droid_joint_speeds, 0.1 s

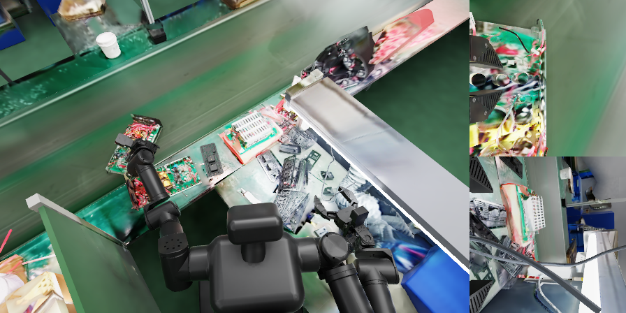R joints 88 -7 -53 -159 -52 -2 26, 265 -334 235, 93 27 -26, 27 -96 -4, 108. L joints -50 16 19 -58 46 42 70, 623 563 51, 22 57 -79, 94 -34 2, 30. Camera -132 48 1278, 49 -2 -87, -9 -100 -2

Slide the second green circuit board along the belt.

[0.00, 0.00, 0.00, 0.00, 0.00, 0.00, 0.00, 0.00, -0.01, 0.04, -0.02, 0.13, -0.03, -0.08, -0.11, 0.73]
